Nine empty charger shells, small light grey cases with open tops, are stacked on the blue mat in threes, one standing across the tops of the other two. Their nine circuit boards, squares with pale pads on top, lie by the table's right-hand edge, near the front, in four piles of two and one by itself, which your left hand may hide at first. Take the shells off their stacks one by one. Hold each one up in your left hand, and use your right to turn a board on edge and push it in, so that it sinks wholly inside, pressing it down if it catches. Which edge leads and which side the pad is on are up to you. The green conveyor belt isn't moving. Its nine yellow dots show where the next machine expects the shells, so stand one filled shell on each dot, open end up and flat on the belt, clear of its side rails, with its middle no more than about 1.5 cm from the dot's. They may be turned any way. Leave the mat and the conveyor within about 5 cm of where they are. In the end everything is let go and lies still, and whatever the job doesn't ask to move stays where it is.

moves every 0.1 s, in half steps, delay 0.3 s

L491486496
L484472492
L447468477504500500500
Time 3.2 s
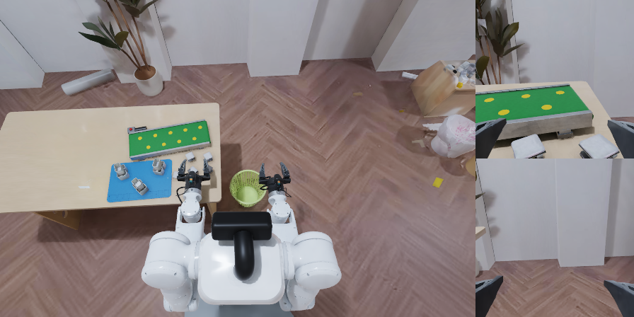C563 R541789390493515599600505506085e551760250 L448779390495512599600504504085e452759247

L415474460506500501500
L384494447510506502500
L375508441515512501500
L362522436504524502494
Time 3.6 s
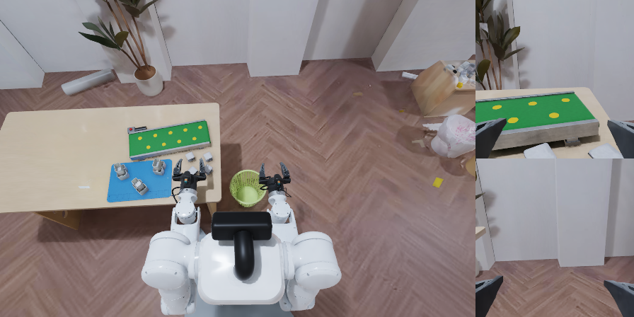C563 R541789390493515599600505506085e551760250 L441774387496510599600503504085e449758245

L366524436490538502494
L359516437481544507491
L361520438473546509494
L360520440464546514492
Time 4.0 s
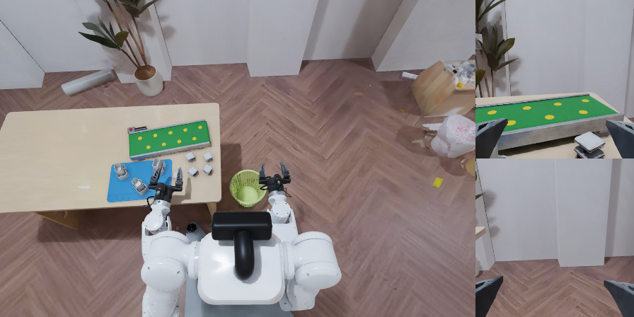C563 R541789390493515599600505506085e551760250 L418775376512503599599501487082e433752239

L360518440457546520495
L372510448458540524494
L384510456460534528500
L427510472473522520500
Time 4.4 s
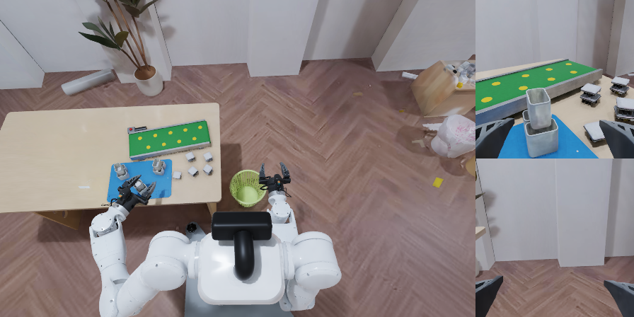C563 R541789390493515599600505506085e551760250 L393779363546526585588501452072e406738245

L459500489486510511500
L487504494494504504500
L493500501e493486506
Le495490502
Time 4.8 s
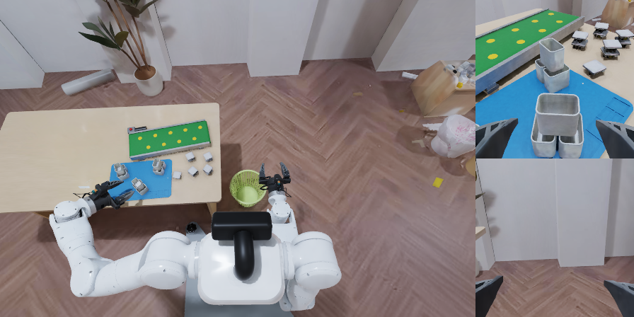C563 R541789390493515599600505506085e551760250 L374780355556551565576500434068e391724259

L499504497
L499504497
hold
hold
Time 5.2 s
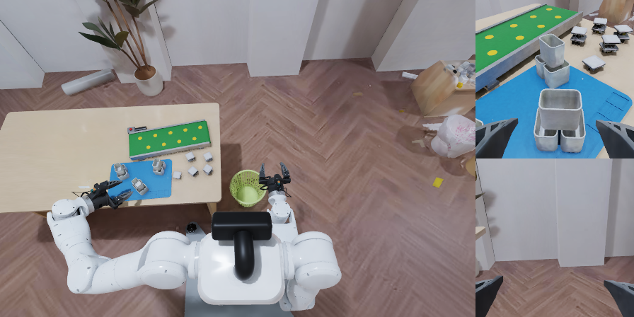C563 R541789390493515599600505506085e551760250 L373780355556553564575500434068e389722260

hold
R496496503e501500503
R489482515502500505500e504504511
R475458530506500512500e509506524
R459436545507498517500e512510539
R442422552508496521500e518510551
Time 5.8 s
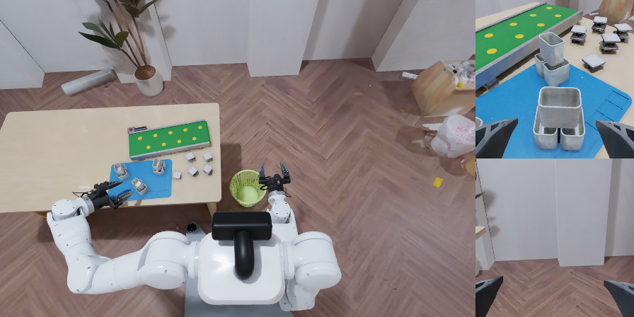C563 R540789391493515599600506506085e551760251 L373781354556553564575500434068e389722260

R428410554507494523500e522510561
R412402551504488524500e525508569
R396400541501484525500e526504576
R386402530497480521500e528500584
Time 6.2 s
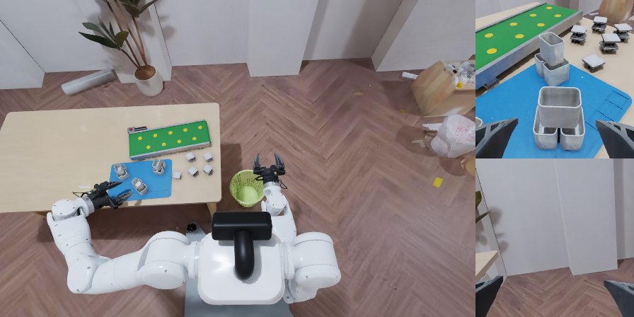C563 R531778399491511599598520507085e554762259 L373781354556553564575500434068e389722260

R373410515493474514500e531494588
R368416497491470509500e531488592
R366434478488466503500e534480591
R373452460486464493500e534472591
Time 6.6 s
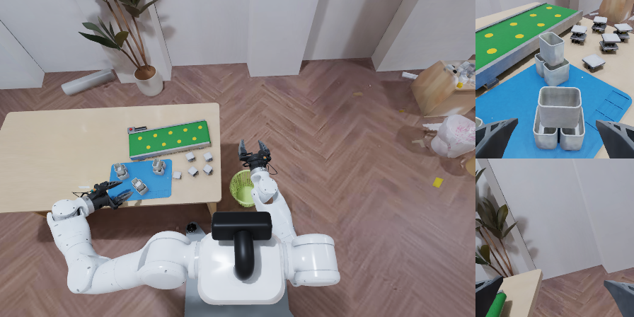C563 R510760406478512597592537517085e559762274 L373781354556553564575500434068e389722260

R387472444485464484500e535466590
R402492431484464477500e535460585
R424510426485466471500e533456580
R448524424486468464500e532452573
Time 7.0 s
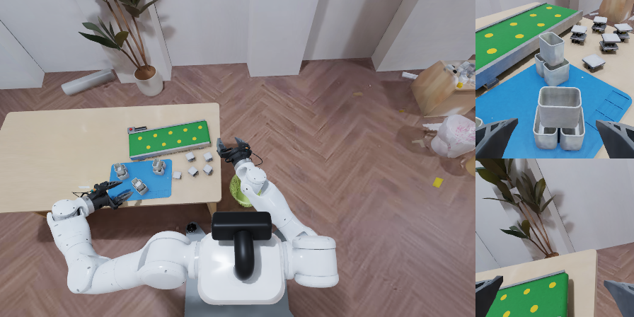C563 R484751400456523587585540533085e566758292 L373781354556553564575500434068e389722260

R471536426488470461500e531450566
R492538432490474460500e530450558
R510542441493478459500e527450550
R519540451496480463500e522454542
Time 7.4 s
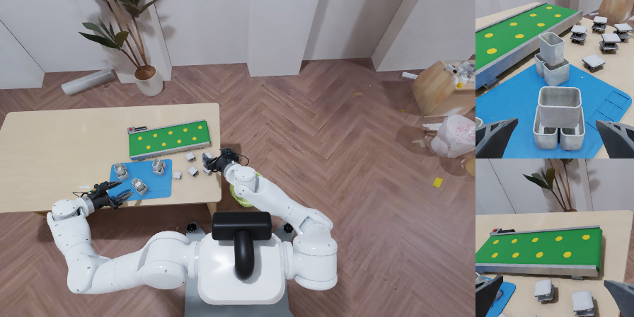C563 R471755385445545570583528548085e572750307 L373781354556553564575500434068e389722260

R525534461496484467500e520460532
R527528471497488474500e517468526
R523518480499492479500e512476517
R516512490500496487500e506484510
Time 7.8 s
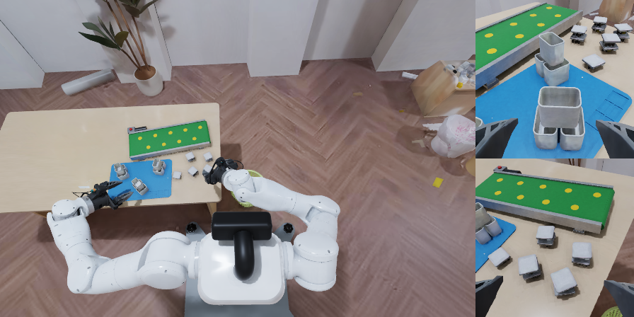C563 R473764373450564558580509559085e577741316 L373781354556553564575500434068e389722260

R504502495e502492505
hold
hold
hold
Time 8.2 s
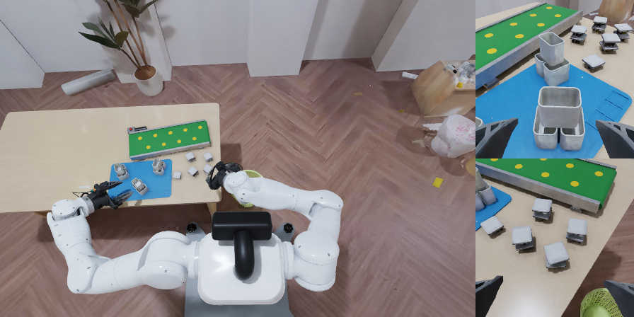C563 R476768369455570555578500563085e579736320 L373781354556553564575500434068e389722260

hold
R499502502500498500500
R497506505
R492520521500488500492
R485532531500480500492e512466521
R489552546501476498485e510458529
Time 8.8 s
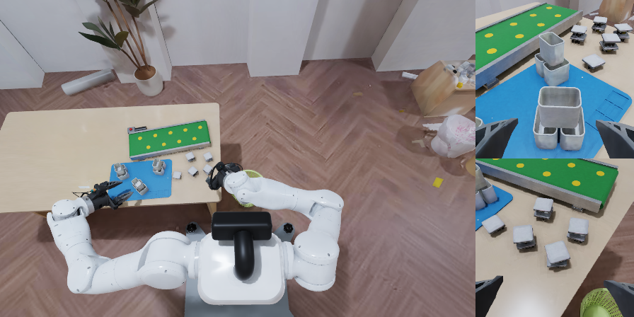C563 R476768369455570555577500564085e580735320 L373781354556553564575500434068e389722260

R483562554502470496489
R488576552500474496487
R487578545501480498492
R494556526501488498494
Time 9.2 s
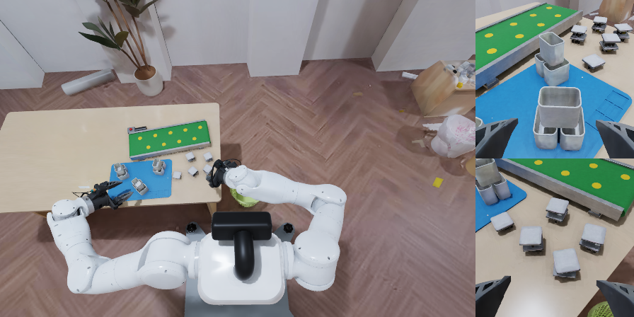C563 R472776374445570546565501576071e581730324 L373781354556553564575500434068e389722260

R500530513499494497500
R497508505
R498502504
hold
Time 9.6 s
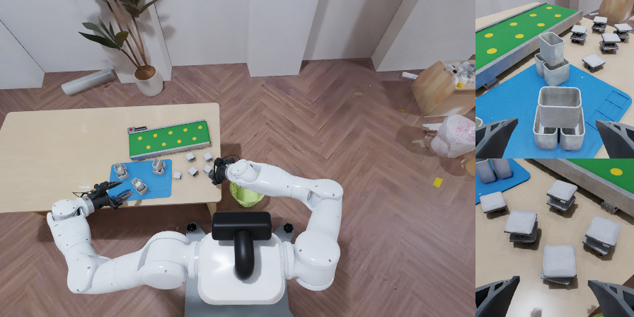C563 R470788381441571538555500584060e578728327 L373781354556553564575500434068e389722260

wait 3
R496504503 L503502504500504500500
R495510506 L506506507
R486526511500498500500 L518518522500506500500
R477540516 L531532533500508500500
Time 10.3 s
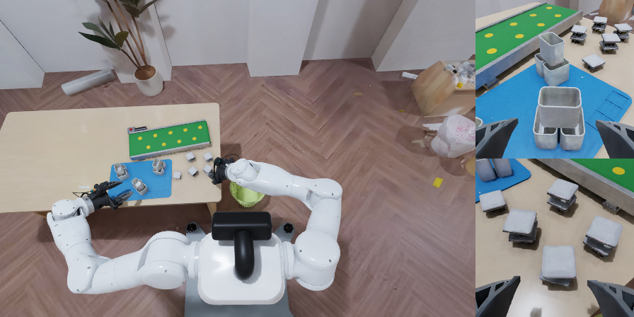C563 R469789382440571538554500584059e577727327 L373781354557553563575500433068e389722261

R474546517 L538536540
R473546514 L537534542e506514525
R483534507500500500494 L526524528503500499494e502504514
R490520502500500500494 L515514514500500500494
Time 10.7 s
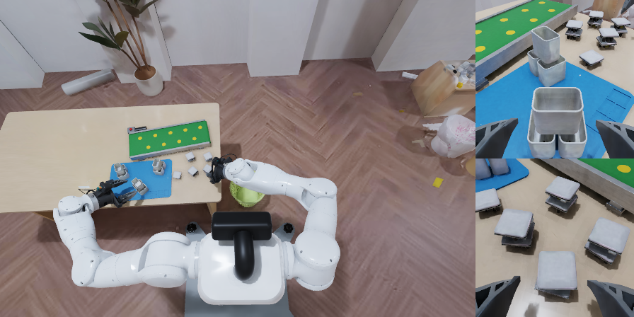C563 R466794385440570538553500585059e573728328 L377786358559554560572500430068e390724265

R497510501498500499487 L504504506500500500487
R499506497498500499487 L503498504500500500487
R501504498500500500487 L504500502500500500487
R501502498500500500487 L502500501500500500487
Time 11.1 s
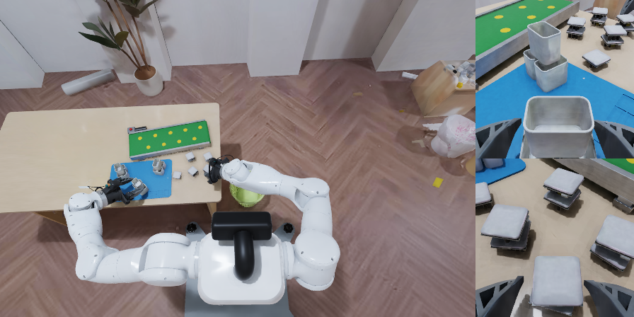C563 R463799387440570538553500585052e568730329 L381790363559553561572500430060e391726268

R501502498500500500487 L502498501500500500487
R501504498498500499487 L502500501500500500487
R501502498498500499494 L502500501500500500494
R501502498500500500494 L500500500500500500494
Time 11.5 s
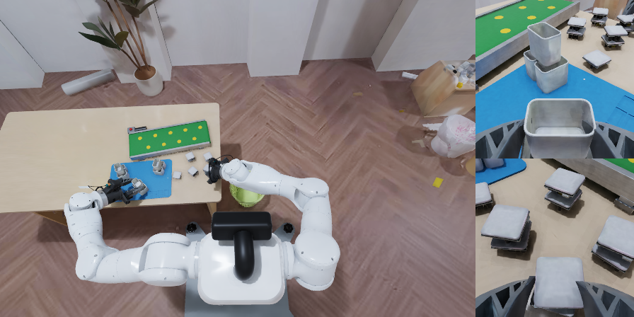C563 R462799387440570538553500585037e568730329 L381790363559553561572500430047e391726268

R501502498500500500494 L500500500500500500494
R501502498500500500504 L500500500500500500504
R501488498504496497500 L505488503
R501474498504490495500 L510476502500502500500
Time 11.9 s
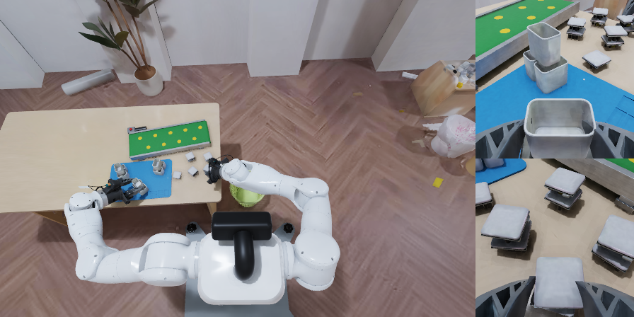C563 R462799387440570538553500585037e568730329 L382790363559553561572500430047e391725268

R499444502521466488500 L541444506500510500500
R499420506535446481500 L572418512500516500500
R499434506549426477500 L606428519502524501500
R497456505559414475500 L626456520500528500500
R499468502563410475500 L634476522500530500500
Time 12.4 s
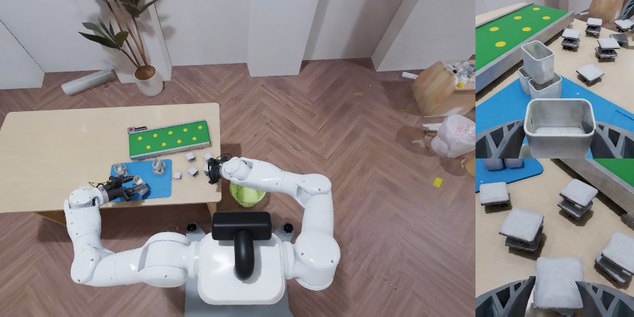C563 R462793385438571533537489592037e569724332 L387782365561553559570500428047e389722266

R495458502564410477500 L634480526502530501500
R494454499565410480500 L635480529502528501500
R492450498564410482500 L635480529500528500500
R492452498564410486500 L625480526503526499500
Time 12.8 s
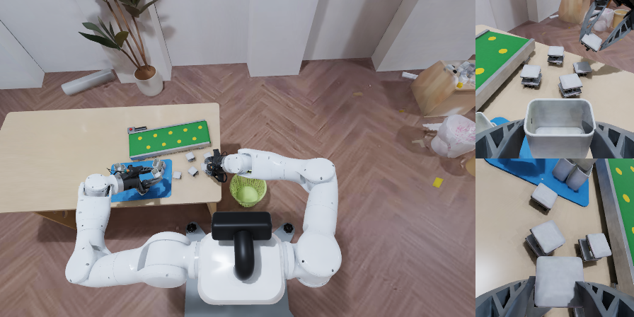C563 R461784385432570522474449582037e569706338 L411774369571554546555500416047e388720266

R489450499567410490500 L614480526503524499500
R491452500567412494500 L576486516501516498500
R488450497565410498500 L543488512503510499500
R490452498564412500500 L515496505
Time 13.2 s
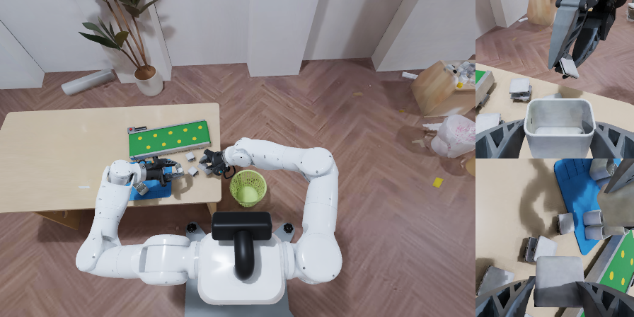C563 R459775383429570508432429517037e565693341 L437772374578554532539500408047e391725274

R490452498565412502500 L508496502
R490452498564412506500
R490452498565410509500
R486454498566412511500
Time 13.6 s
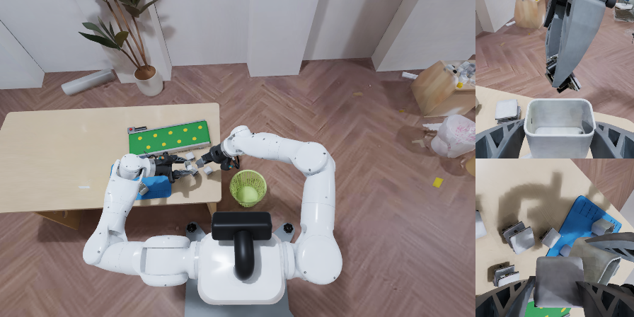C563 R456765381429570494447440440037e560686341 L444770376580554528533500406047e393727279

R480456495562414514500
R469472492549432512500
R459486489537450511500
R459500485519472507500 Le495490502
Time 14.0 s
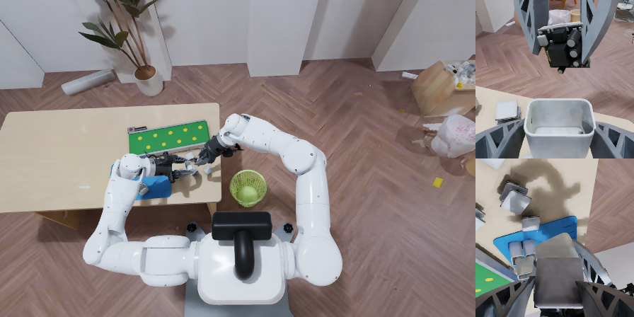C563 R454756379431570480506478403037e550681341 L445770376580554528533501406047e393727279

R462510486506490501500 Le493488501
R476510491
R485504495
R496500500
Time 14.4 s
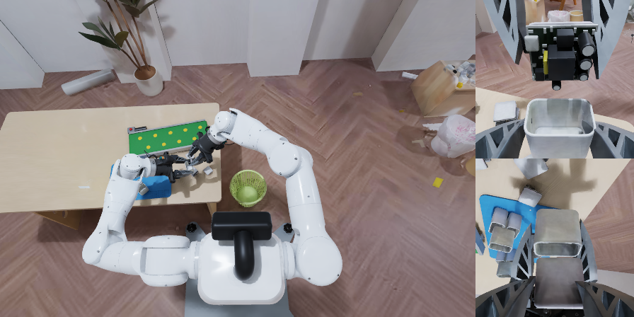C563 R446754376434570474536500407037e541682340 L445770376580554528533500406047e392727279

hold
hold
hold
hold
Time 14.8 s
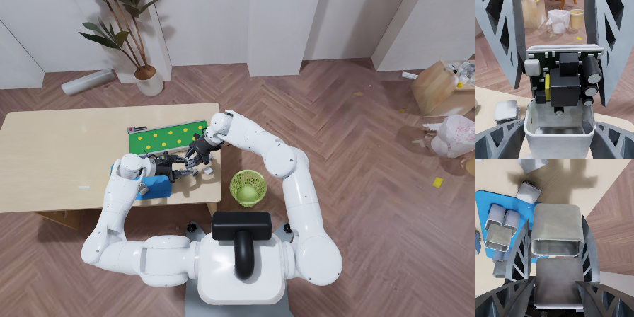C563 R444755375434571474537501407037e538683340 L445770376580554528533500406047e392726279

hold
R501500503502504501500
R503500504502508501500
R504504502500506500500
R502508501500504500500
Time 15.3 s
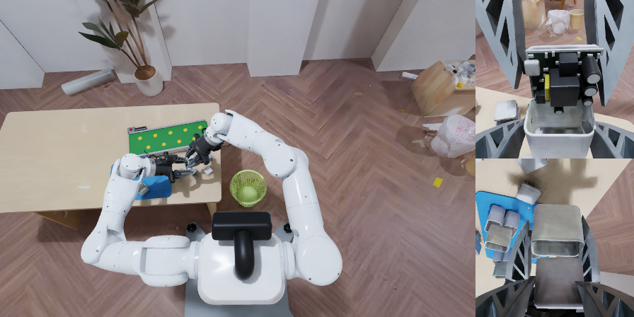C563 R444755375434571475537501407037e538683340 L445770376580554528533500406047e392726279

R501518503
R502524501
R500526500
R498524499
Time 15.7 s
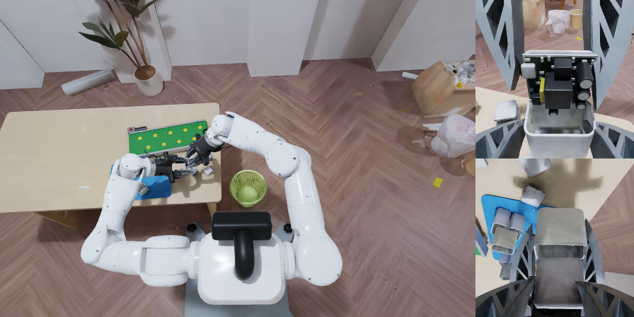C563 R444756376433571478533502406037e540682340 L445770376580554528533500406047e392726279

R500516500
R500508500
hold
hold
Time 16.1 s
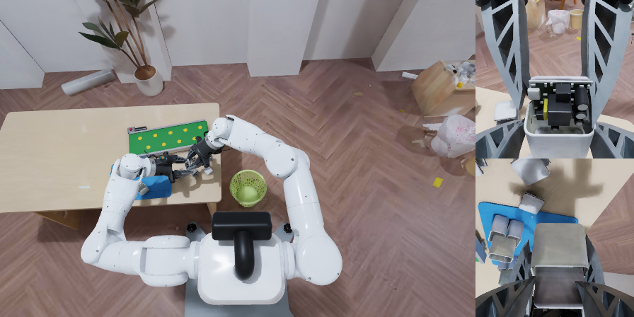C563 R444761376433571478533501406037e539684340 L445770376580554528533500406047e392726279

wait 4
R500502500500500500514
R500502500500500500513
R502500501500500500509
hold
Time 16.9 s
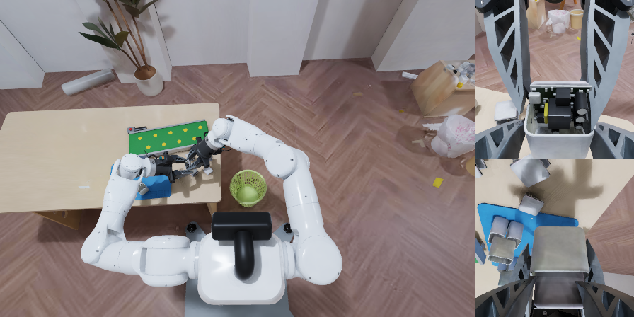C563 R444761376433571478533501406039e539685340 L445770376580554528533500406047e392726279

R514476507496504500500
R528454511492508498500
R523458511478534496500 L491502505500494500500
R511476505464554492500 L483504512500488500500
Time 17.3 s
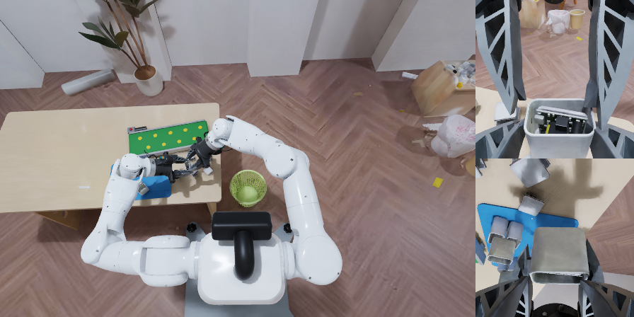C563 R445761376433571477533501405049e540684340 L445770376580554528533500406047e392726279

R508498493449570491500 L454512531498470499500
R504502495441582494500 L429516551498454499500
R509516486435584498500 L406524562497442501500
R510524485433586501500 L398526569498436499500
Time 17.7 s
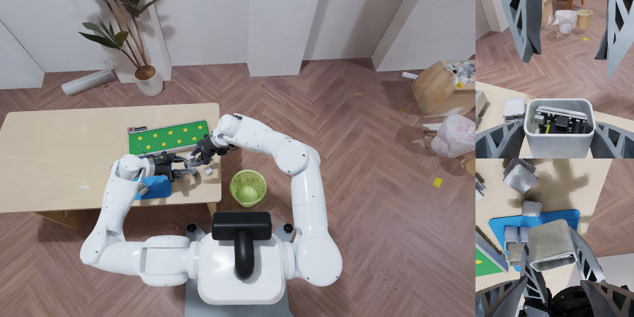C563 R448755378430570485502480402049e548680341 L442770379577553534540501408047e392726278

R511532481431584505500 L396526570498434499500
R511530481432584508500 L396526570498432499500
R510532483430584511505 L395524572499432497500
R510532483431582514505 L397524573499434497500
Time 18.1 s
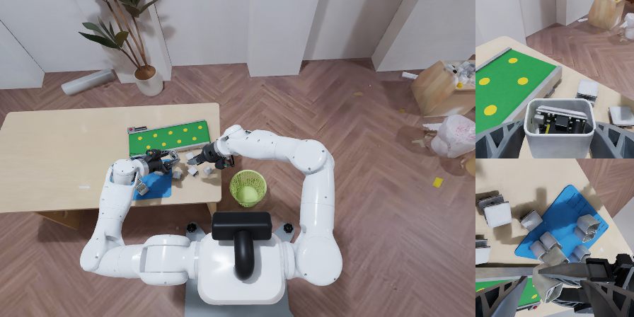C563 R450759379426567501447441439049e559683341 L423773393556553563575501433047e393728275

R510534485433582519500 L398520575501434498500
R510532485434582522500 L399516578503432499500
R510534483433582525500 L399520576501432498500
R507530486435582529500 L399518576501434498500
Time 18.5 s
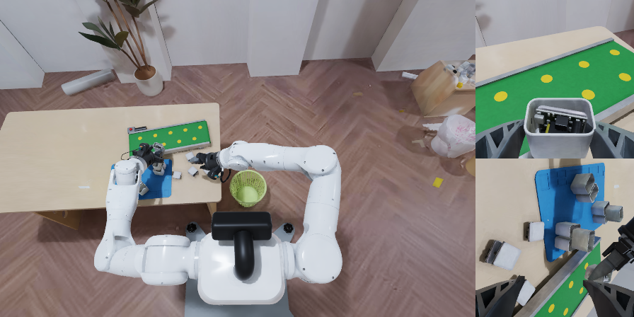C563 R452765378425564517438423514053e568692340 L400779408519554582597501477047e399737278

R508532484437580534500 L409522570501440498500
R508532484437580539500 L423528565502448496500
R509536486438582541505 L453532544502466496500
R509534486439580544505 L475532524499482497500
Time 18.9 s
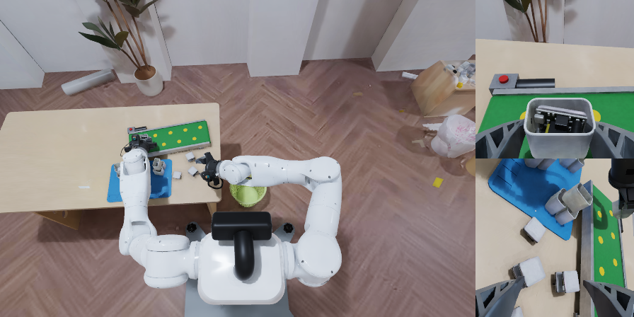C563 R455772377428561533481437575053e573709336 L377783423477553581597501526047e412743293

R505530485447568541500 L490528506498492499500
R503524488458560537500 L499520502
R500514491475538526500 L502512501500500500515
R498508490485518513500 L504506500498502499515
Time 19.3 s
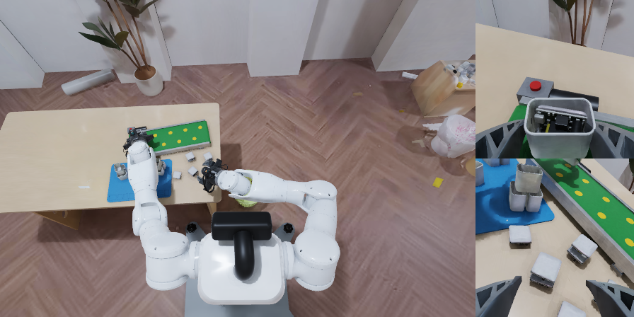C563 R457778376435559549544477587058e574732325 L368789430461553575589500546047e419740308

R499500497495506506500 L504502500498502499510
R496498498
R500498500
hold
